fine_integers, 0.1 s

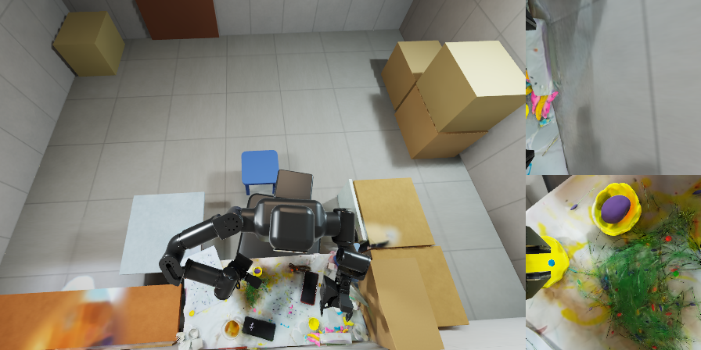R 173 -224 48, -1 -2 -100, 89 -45 0, 16. L 363 231 209, 82 -11 -57, -14 -99 0, 105. Camera 279 -93 1494, -44 -2 -90, -5 100 0
17329,-22441,4756,26614,16443,-352,1636,36276,23142,20851,27187,-1905,14314,10460

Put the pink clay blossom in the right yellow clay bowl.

22948,-19903,5825,25653,17931,-173,2920,36276,23143,20851,27188,-1905,14314,10460
